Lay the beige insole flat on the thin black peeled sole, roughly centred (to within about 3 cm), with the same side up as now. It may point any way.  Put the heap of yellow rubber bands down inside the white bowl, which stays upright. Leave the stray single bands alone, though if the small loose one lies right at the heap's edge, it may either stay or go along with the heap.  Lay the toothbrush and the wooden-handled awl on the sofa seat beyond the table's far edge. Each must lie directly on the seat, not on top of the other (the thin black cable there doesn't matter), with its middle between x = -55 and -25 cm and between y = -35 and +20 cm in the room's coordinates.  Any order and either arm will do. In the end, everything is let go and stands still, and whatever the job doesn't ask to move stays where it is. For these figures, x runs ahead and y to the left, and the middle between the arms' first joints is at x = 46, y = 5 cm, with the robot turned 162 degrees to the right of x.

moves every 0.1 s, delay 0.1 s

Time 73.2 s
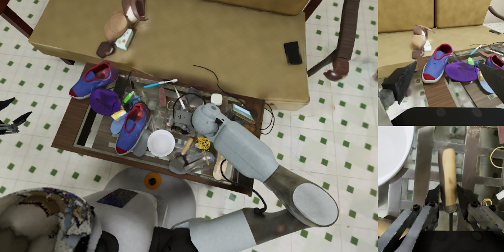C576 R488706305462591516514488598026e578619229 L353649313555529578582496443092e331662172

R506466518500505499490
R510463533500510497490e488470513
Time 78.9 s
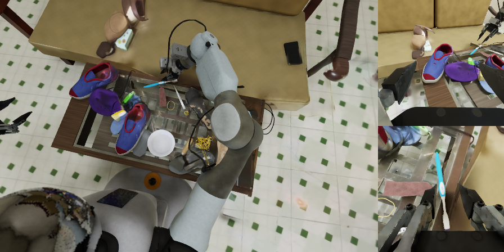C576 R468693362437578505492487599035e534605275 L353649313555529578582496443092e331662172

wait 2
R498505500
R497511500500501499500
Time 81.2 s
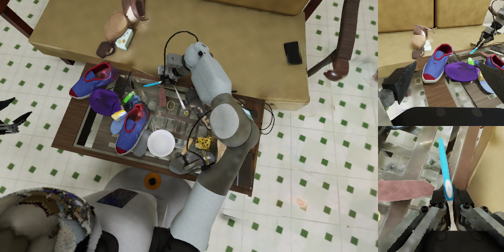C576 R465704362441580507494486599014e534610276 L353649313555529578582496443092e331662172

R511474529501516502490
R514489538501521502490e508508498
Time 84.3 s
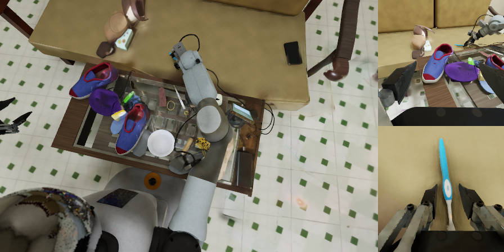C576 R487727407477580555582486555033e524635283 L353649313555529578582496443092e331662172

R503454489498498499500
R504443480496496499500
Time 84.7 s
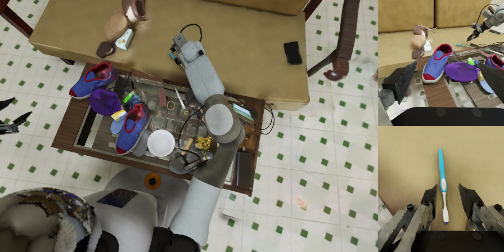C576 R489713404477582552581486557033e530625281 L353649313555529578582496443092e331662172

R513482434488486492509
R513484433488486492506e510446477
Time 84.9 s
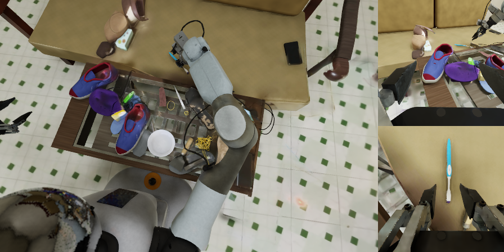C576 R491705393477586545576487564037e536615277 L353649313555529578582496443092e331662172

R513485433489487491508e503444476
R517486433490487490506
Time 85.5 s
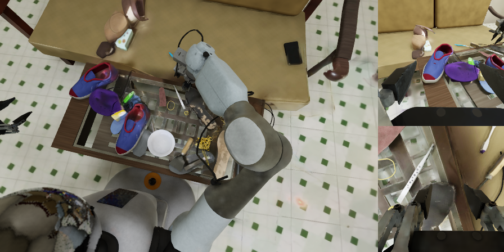C576 R501697351487598517551492586050e539585260 L353649313555529578582496443092e331662172

R516497430491489489507
R515497430491490490505
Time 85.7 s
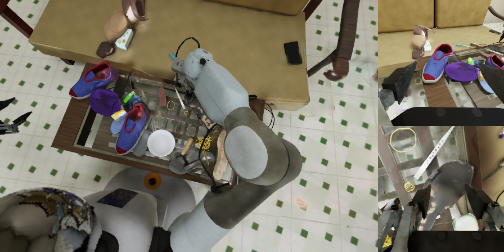C576 R504696340492599513545492589053e538579256 L353649313555529578582496443092e331662172

R515498429492491490507e484464469
R515498429493490490505e477463468
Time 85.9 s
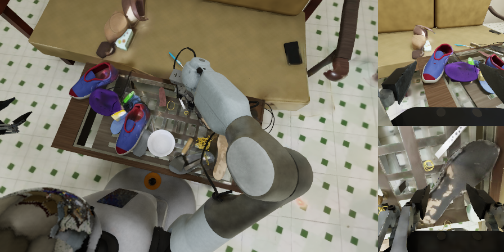C576 R508695324500600505537495593057e537572249 L353649313555529578582496443092e331662172

R517499428493490489507
R517500428493491489505
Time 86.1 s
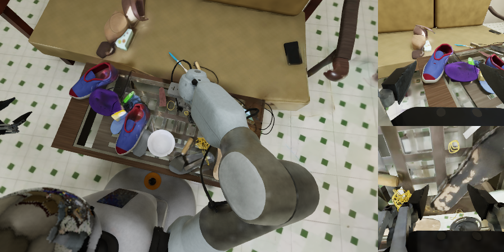C576 R511694311507600501530496595061e533565242 L353649313555529578582496443092e331662172

R512500439494492491505e481477473
R510500450496494493500e477479477
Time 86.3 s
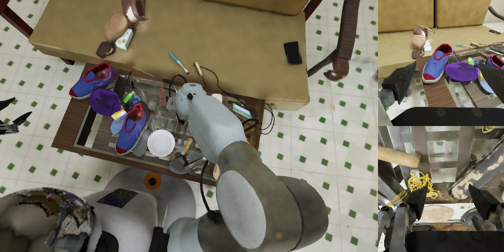C576 R515694297515599498524499597064e531560237 L353649313555529578582496443092e331662172

R508500467497496494500
R505500476498498496500
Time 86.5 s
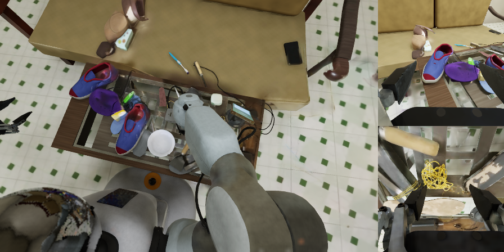C576 R517694289519598497520499598066e527557232 L353649313555529578582496443092e331662172

R502500489
R501500495
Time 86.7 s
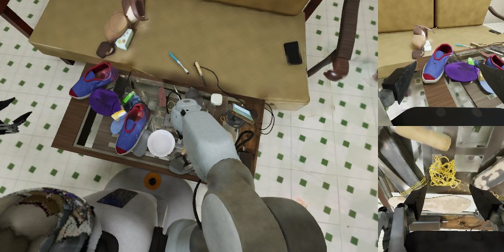C576 R517694286522598496519500598066e525555231 L353649313555529578582496443092e331662172

hold
hold
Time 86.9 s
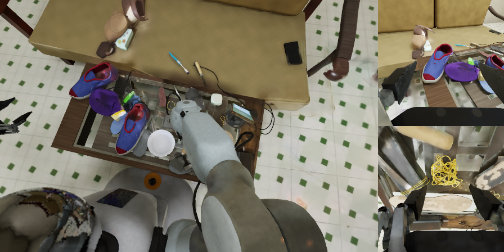C576 R517694285522597496519500598066e525555231 L353649313555529578582496443092e331662172

R501506499
R501512499500500501500
R500527497499500502500
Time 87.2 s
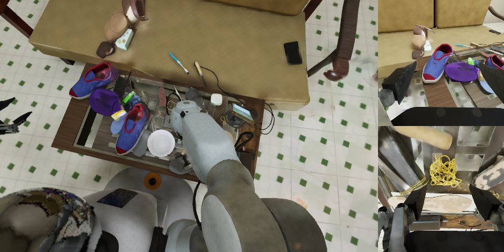C576 R518694286522597497518499598066e525555231 L353649313555529578582496443092e331662172

R500538496499500503500e504514526
R499532494e499510522
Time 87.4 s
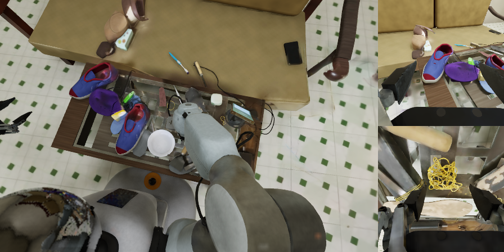C576 R518701286521598497518499598066e527558235 L353649313555529578582496443092e331662172

R500520495
R499511499
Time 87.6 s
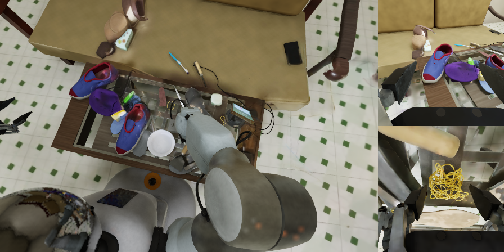C576 R518707285520598496518500598066e527560239 L353649313555529578582496443092e331662172

R499507498500500501500
R499503499500500501494
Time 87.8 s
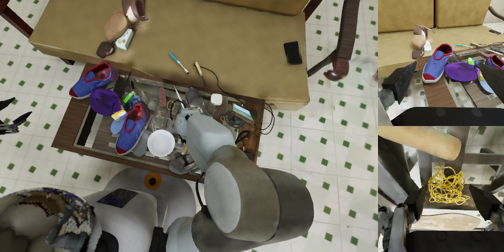C576 R518708285520598496518500598066e527561241 L353649313555529578582496443092e331662172

R499502499500500501494e496499500
R499502499500500501489e495498501
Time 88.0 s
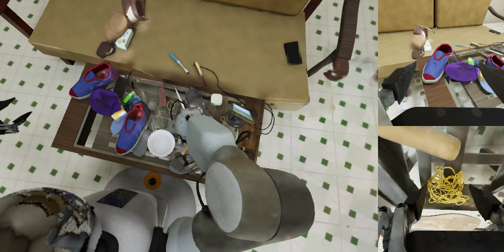C576 R518708285519598496519500598064e527561241 L353649313555529578582496443092e331662172

R499502500500500500489
R499502500500500500489
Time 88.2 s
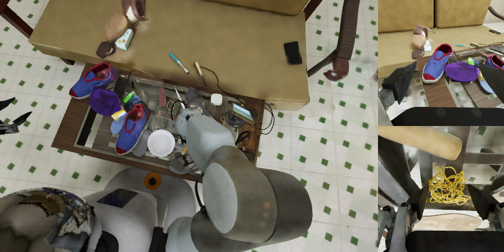C576 R518708284519598496519500598060e526560240 L353649313555529578582496443092e331662172

R499500500500499501489
R499500500500499501489
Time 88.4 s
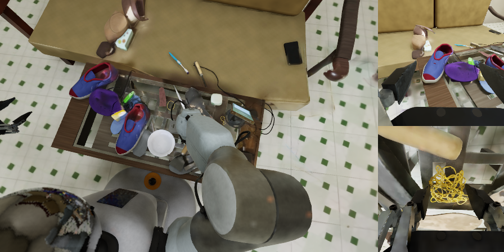C576 R518708284519598496519500598054e526560240 L353649313555529578582496443092e331662172

R499500499500500500489
R499500499500500500494
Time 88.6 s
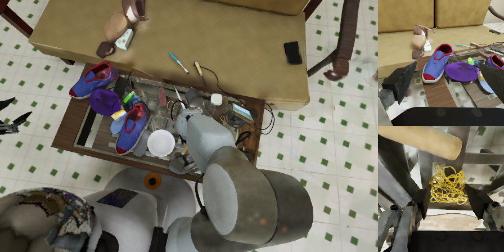C576 R518708285519598496518500598053e526560240 L353649313555529578582496443092e331662172

R499500499500500500494
R499500499500500500494
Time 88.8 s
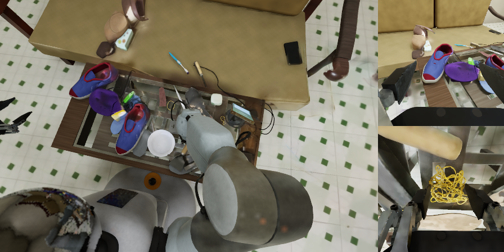C576 R518708284519598496518500598053e526560240 L353649313555529578582496443092e331662172

R499500499500500500504
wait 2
R499487500
R498475500
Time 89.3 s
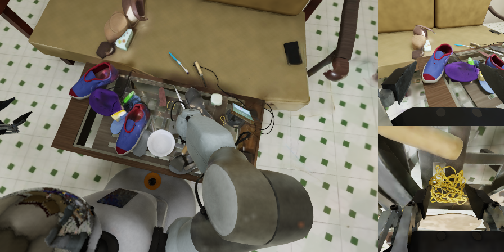C576 R518707284519598496519500598053e526559239 L353649313555529578582496443092e331662172

R479463504501499502500
R461457504501498504500
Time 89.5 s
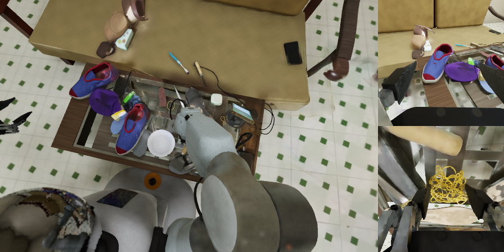C576 R516702283518598495519501598053e525557235 L353649313555529578582496443092e331662172

R445463505502497504500
R438473505502497505500
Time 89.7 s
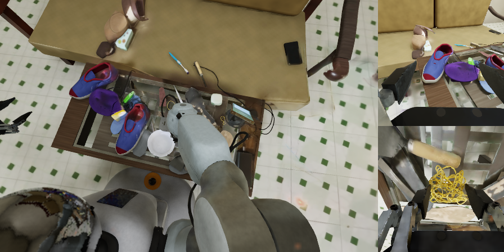C576 R510695283516599495518502598053e523554231 L353649313555529578582496443092e331662172

R433482500501496506500
R432485500502495506500
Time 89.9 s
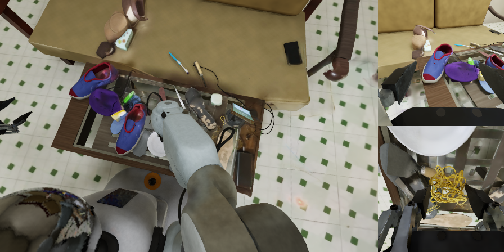C576 R494689283511599497516502599053e518552229 L353649313555529578582496443092e331662172

R442490499502495505500
R453493499502496504500
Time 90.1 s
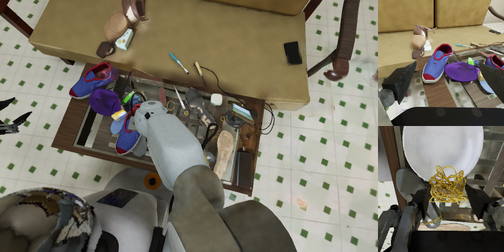C576 R484687283508600497514502599053e516552229 L353649313555529578582496443092e331662172

R470496499501497503500
R480498500501498502500
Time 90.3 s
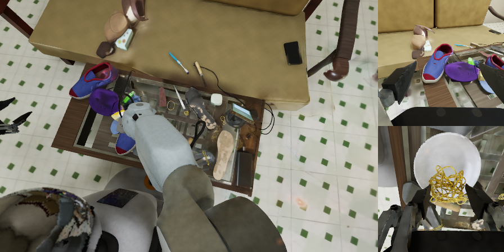C576 R473686282505600499511501599053e513551230 L353649313555529578582496443092e331662172

R490499501
R496499501e494499500
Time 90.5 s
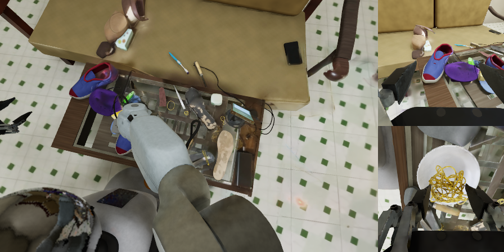C576 R470685282503600499510500600053e512551230 L353649313555529578582496443092e331662172

R499499502
R499499502
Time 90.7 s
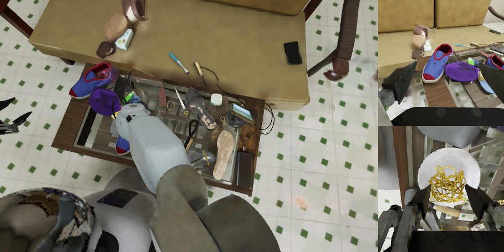C576 R469686281503600499510500600053e511551230 L353649313555529578582496443092e331662172

R499499502
hold
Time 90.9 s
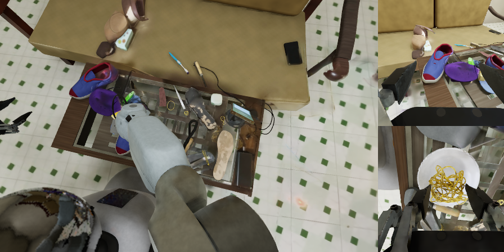C576 R469686282504600500510500600053e511551230 L353649313555529578582496443092e331662172

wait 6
R500506500
R500512500
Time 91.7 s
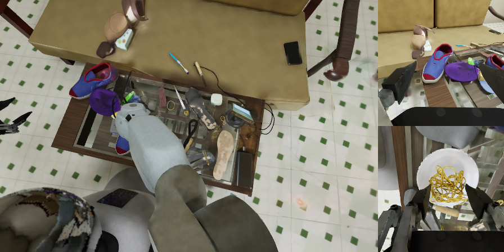C576 R469685282503600500510500600053e510551230 L353649313555529578582496443092e331662172

R501526499
R501538497
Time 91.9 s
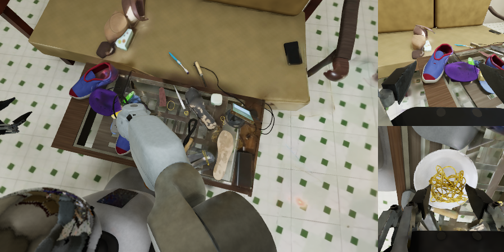C576 R469688283503600501510499600053e510552232 L353649313555529578582496443092e331662172

R502532495
R502520495e505510519
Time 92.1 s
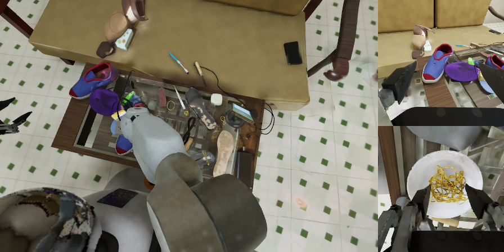C576 R469695283503600501510499600053e509554237 L353649313555529578582496443092e331662172

R500511498e507508512
R500508497
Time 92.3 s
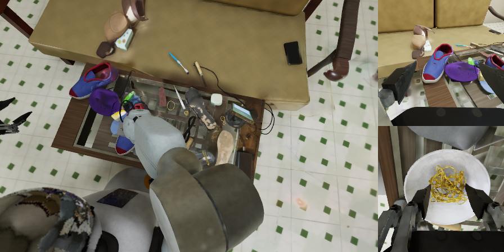C576 R469698283503600500510499600053e509555240 L353649313555529578582496443092e331662172

R500503498499499500514
R501500498499499500514
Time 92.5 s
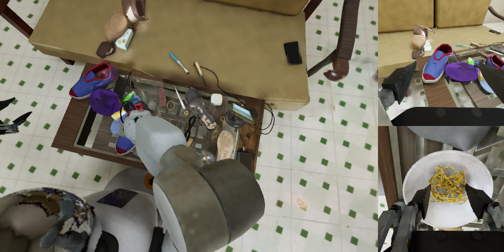C576 R469700283503600500510500600053e510556242 L353649313555529578582496443092e331662172

R500499499500500500511
hold
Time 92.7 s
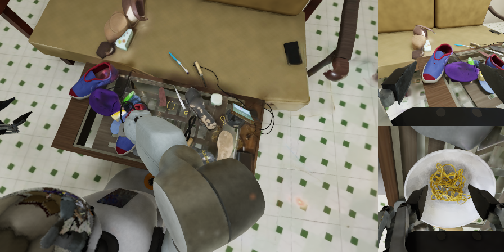C576 R469700282503600499509501600064e510556242 L353649313555529578582496443092e331662172

hold
hold
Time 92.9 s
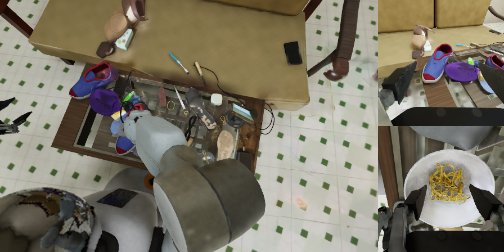C576 R469700282503600499509500600066e510556241 L353649313555529578582496443092e331662172

hold
R500488499
R500476499
R506459502501496500500
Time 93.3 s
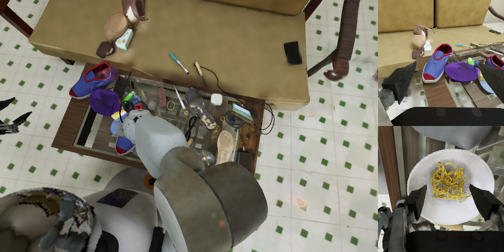C576 R469697282503600499509501600066e511555239 L353649313555529578582496443092e331662172

R512449504501493500500
R528468507502485501500
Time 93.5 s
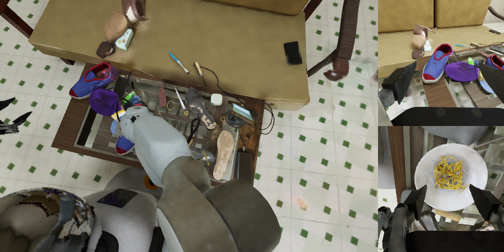C576 R471688281504600498505501600066e514553233 L353649313555529578582496443092e331662172

R542493507502478502500
R551508498499477501500
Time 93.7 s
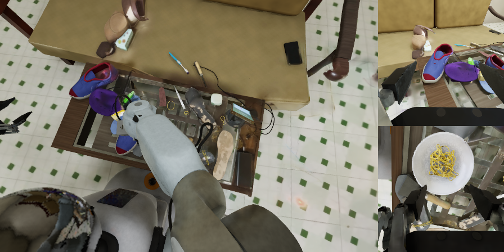C576 R477682284503600502491498600066e519552226 L353649313555529578582496443092e331662172

R551509496499477501500
R551509493499477501500e550518482
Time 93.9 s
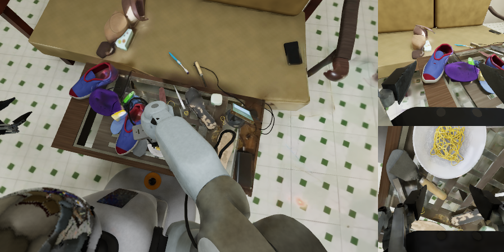C576 R485684284503600502478498598066e525553224 L353649313555529578582496443092e331662172

R551510490499477501500e551521479
R548511485499477501500
